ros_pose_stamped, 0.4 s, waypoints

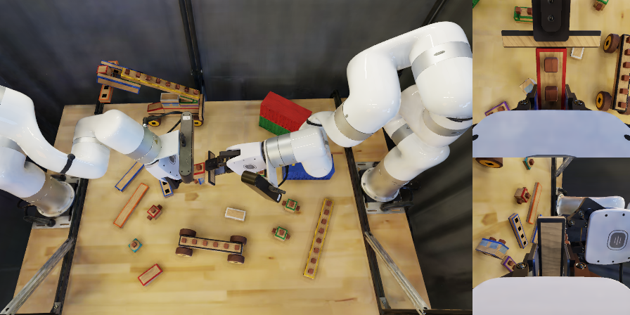R 1 2 215, 0 91 -42, -1 42 91, 31. L 0 78 180, 0 -41 -91, -100 0 0, 31. Camera -350 -63 988, 44 0 -90, -4 -100 -2
right_pose: {position: {x: 0.0007, y: 0.0022, z: 0.2146}, orientation: {x: -0.004, y: 0.842, z: 0.539, w: 0.001}}
right_gripper: {position: 0.0309}
left_pose: {position: {x: 0.0004, y: 0.0776, z: 0.1804}, orientation: {x: 0.692, y: -0.691, z: 0.149, w: 0.149}}
left_gripper: {position: 0.0314}

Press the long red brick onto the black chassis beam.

right_pose: {position: {x: 0.0009, y: -0.0001, z: 0.2187}, orientation: {x: -0.002, y: 0.843, z: 0.538, w: 0.000}}
right_gripper: {position: 0.0190}
left_pose: {position: {x: 0.0001, y: 0.0760, z: 0.1831}, orientation: {x: 0.692, y: -0.690, z: 0.152, w: 0.152}}
left_gripper: {position: 0.0194}
